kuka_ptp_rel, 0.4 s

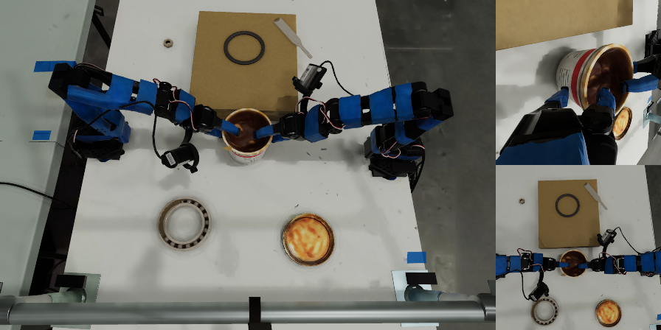R joints 4 -15 42 22 12, 1 -54 73, 1 66 -75, 16 -74 -65, 44. L joints -2 -8 35 25 -6, 5 50 72, 1 -64 -77, -14 -77 63, 43. Camera -280 -16 660, 34 1 -94, 7 -100 1

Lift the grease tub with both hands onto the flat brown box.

R: PTP_REL {A1 -0.07, A2 1.13, A3 -1.13, A4 0.53, A5 -0.21}
R: GRIP(0.0)
L: PTP_REL {A1 0.00, A2 0.83, A3 -1.30, A4 0.65, A5 0.12}
L: GRIP(0.0)
